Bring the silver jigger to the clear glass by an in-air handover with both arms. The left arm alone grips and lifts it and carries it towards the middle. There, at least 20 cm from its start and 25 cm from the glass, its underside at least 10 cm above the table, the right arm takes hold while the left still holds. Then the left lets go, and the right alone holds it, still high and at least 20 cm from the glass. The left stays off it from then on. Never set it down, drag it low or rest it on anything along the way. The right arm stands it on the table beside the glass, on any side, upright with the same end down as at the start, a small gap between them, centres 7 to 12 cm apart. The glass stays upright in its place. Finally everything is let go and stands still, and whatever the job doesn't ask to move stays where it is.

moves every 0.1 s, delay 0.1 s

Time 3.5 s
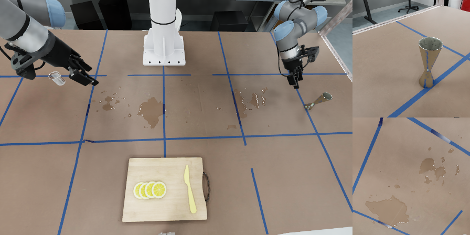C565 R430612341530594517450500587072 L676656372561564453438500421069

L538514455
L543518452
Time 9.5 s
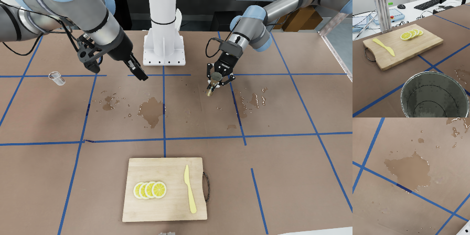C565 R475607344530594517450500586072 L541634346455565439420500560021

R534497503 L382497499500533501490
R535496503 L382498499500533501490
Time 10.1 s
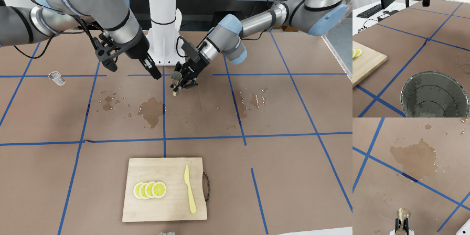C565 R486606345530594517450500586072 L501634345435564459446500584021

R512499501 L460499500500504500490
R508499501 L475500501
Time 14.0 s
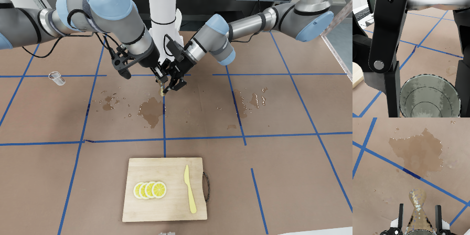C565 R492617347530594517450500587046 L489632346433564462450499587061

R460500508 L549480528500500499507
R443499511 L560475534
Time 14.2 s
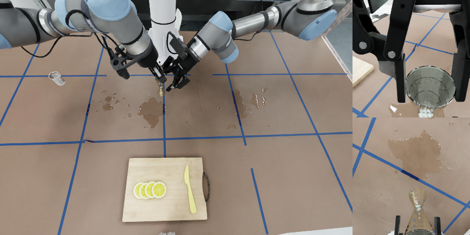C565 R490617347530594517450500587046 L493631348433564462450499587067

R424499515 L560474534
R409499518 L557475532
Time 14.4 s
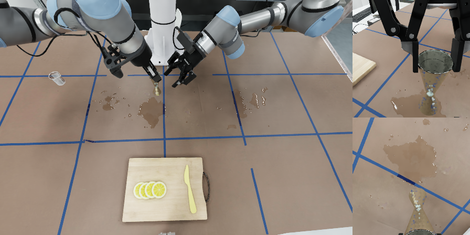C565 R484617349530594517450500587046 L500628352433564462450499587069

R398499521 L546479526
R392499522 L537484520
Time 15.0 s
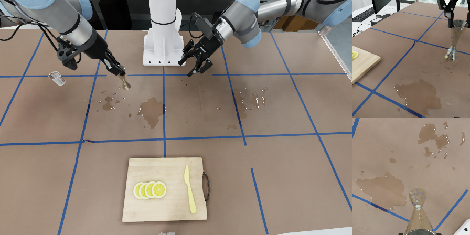C565 R447618356530594517450500587046 L513621360433564462450499587069

R388502525 L503501500
R388503525 L502501500
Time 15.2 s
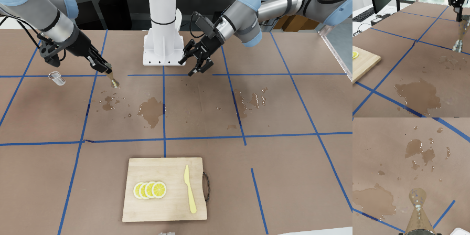C565 R433618359530594517450500587046 L514621361433564462450499587069

R388506524
R389508524
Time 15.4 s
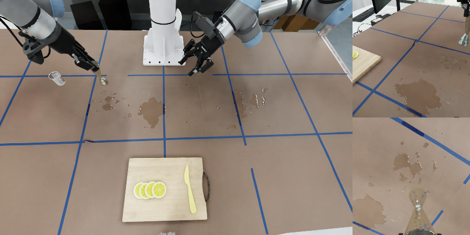C565 R420619362530594517450500587046 L514621361433564462450499587069

R390513524
R390517524
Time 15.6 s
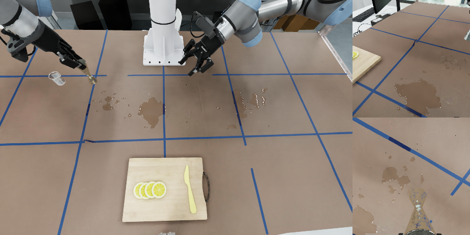C565 R406620364530594517450500587046 L514621361433564462450499587069

R403524522
R414531519
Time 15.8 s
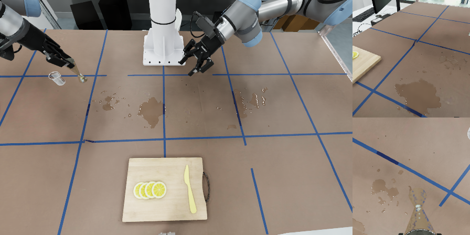C565 R393622367530594517450500587046 L514621361433564462450500587069

R438532515
R458531510
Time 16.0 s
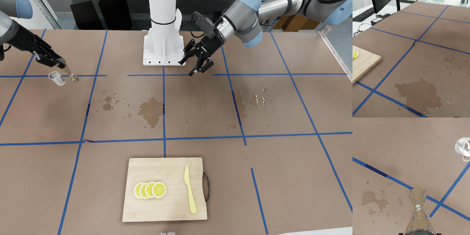C565 R382626370530594517450500587046 L514621361434564462450500587069

R475523506
R486515504
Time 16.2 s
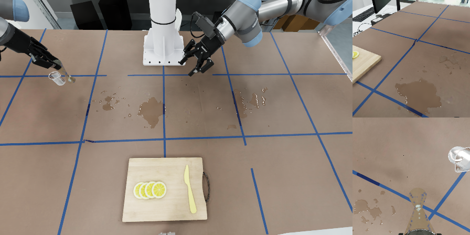C565 R376630371530594517450500587046 L514621361434565462450500587069

R493509502
R497504501
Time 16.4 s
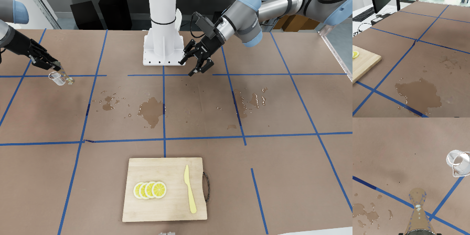C565 R375632371530594517450500587046 L514621361434565462450500587069

R499502501
hold
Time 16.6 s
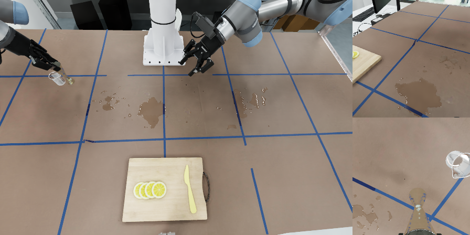C565 R374632372530594517450500587046 L514621361434565462450500587069

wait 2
R496506502
R493511503
R490521504
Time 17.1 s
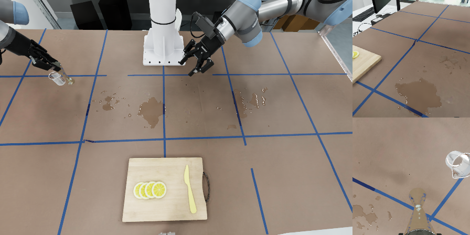C565 R374633372530594517450500587046 L514621361434565462450500587069

R487530505
R488537505
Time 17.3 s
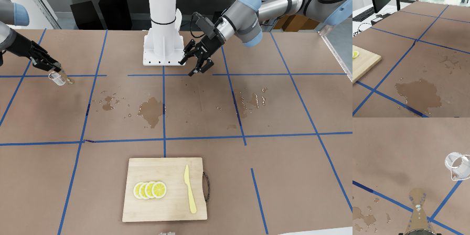C565 R373635372530594517450500587046 L514621361434565462450500587069

R490542504
R493538503
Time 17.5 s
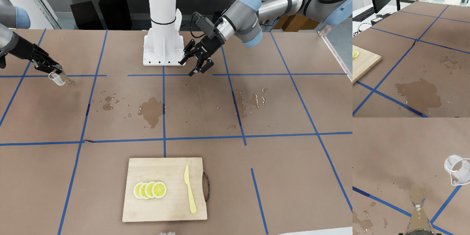C565 R371639373530594517450500587046 L514621361434565462450500587069

R495532502
R498523501
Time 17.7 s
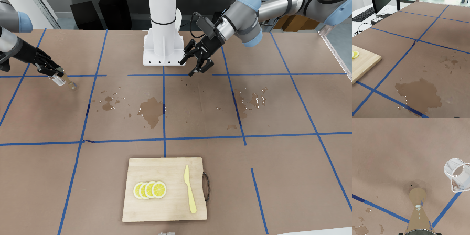C565 R370644373530594517450500587046 L514621361434565462450500587069

R500516500
R501510500
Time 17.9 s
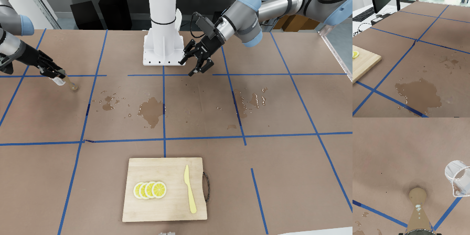C565 R369647374530594517450500587046 L514621361434565462450500587069

R501505500
R501503500
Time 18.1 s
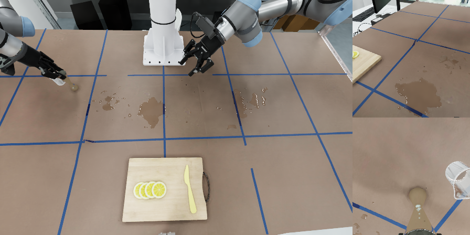C565 R369649374530594517450500587046 L514621361434565462450500587069

hold
hold
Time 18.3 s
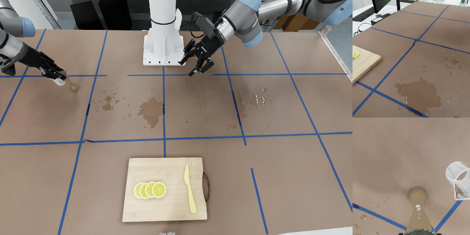C565 R369649374530594517450500587046 L514621361434565462450500587069

hold
R501500499500500500526
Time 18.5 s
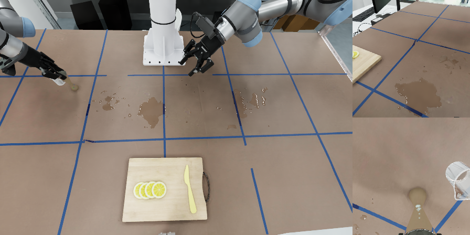C565 R369649374530594517450500587046 L514621361434565462450500587069

R501499499500500500526
R501499499500500500526
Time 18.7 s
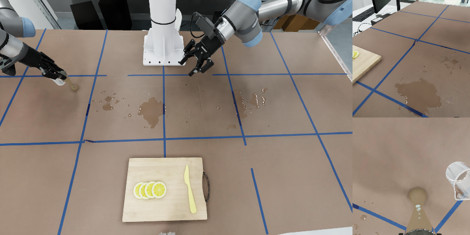C565 R370649374530594517450500587046 L514621361434565462450500587069

R500499499500500500526
R500494499500500500526
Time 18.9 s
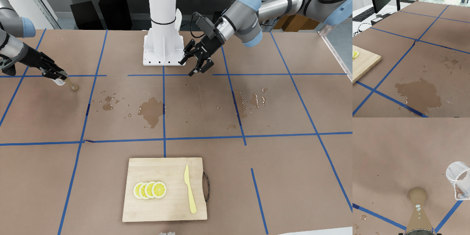C565 R370649374530594517450500587054 L514621361434565462450500587069

R500489499500500500510
R500477499
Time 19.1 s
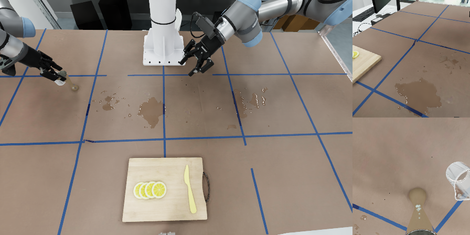C565 R370649374530594517450500587072 L514621361434565462450500587069

R498468499
R495456498
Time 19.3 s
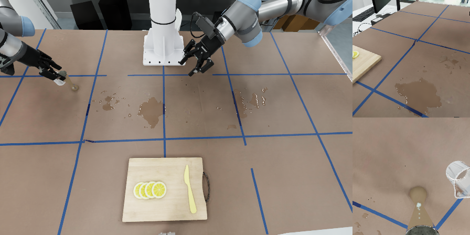C565 R370647373530594517450500587072 L514621361434565462450500587069

R492448496
R490448495
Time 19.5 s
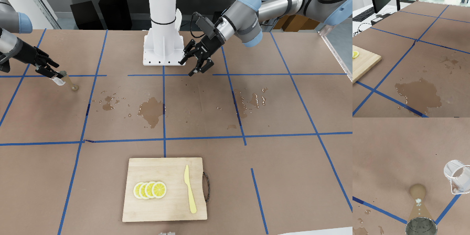C565 R369642373530594517450500587072 L514621361434565462450500587069

R488451494
R489460495
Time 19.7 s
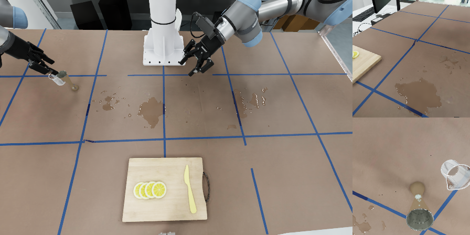C565 R368636372530594517450500587072 L514621361434565462450500587069

R491469495
R493479497
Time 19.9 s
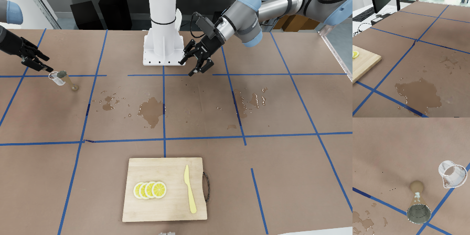C565 R367631372530594517450500587072 L514621361434565462450500587069

R496487498
R498492499
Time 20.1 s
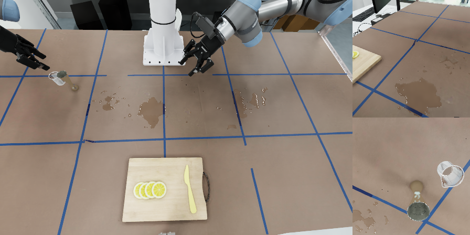C565 R366628371530594517450500587072 L514621361434565462450500587069

R499496500
R499497500
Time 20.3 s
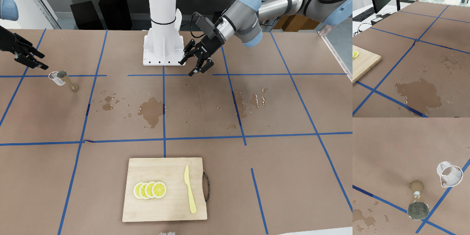C565 R365627371530594517450500587072 L514621361434565462450500587069

hold
hold
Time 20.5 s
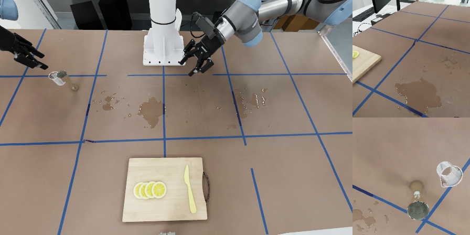C565 R365627371530594517450500587072 L514621361434565462450500587069

hold
hold
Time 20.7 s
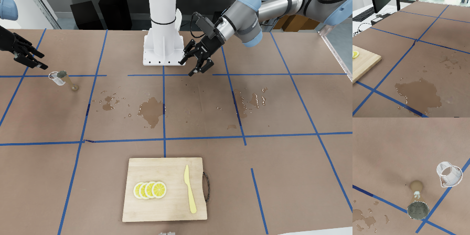C565 R365627371530594517450500587072 L514621361434565462450500587069

hold
hold
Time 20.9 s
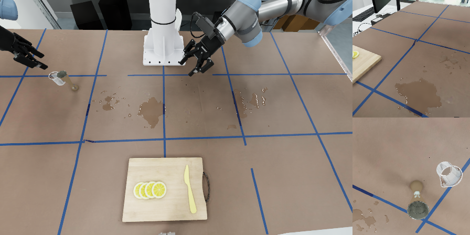C565 R365627371530594517450500587072 L514621361434565462450500587069

hold
hold
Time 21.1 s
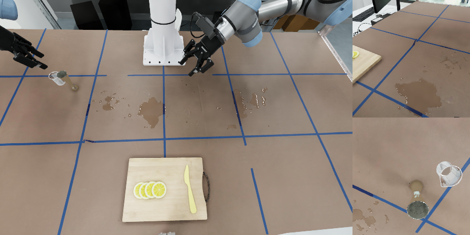C565 R365627371530594517450500587072 L514621361434565462450500587069

hold
hold
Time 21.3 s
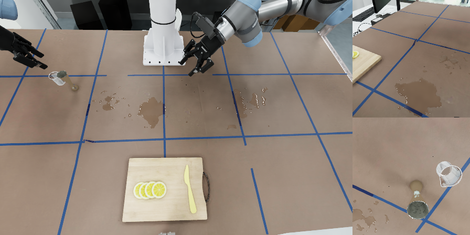C565 R365627371530594517450500587072 L514621361434565462450500587069

hold
hold
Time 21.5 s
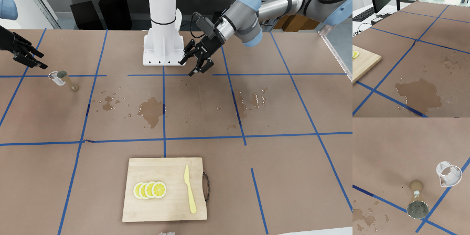C565 R365627371530594517450500587072 L514621361434565462450500587069

done
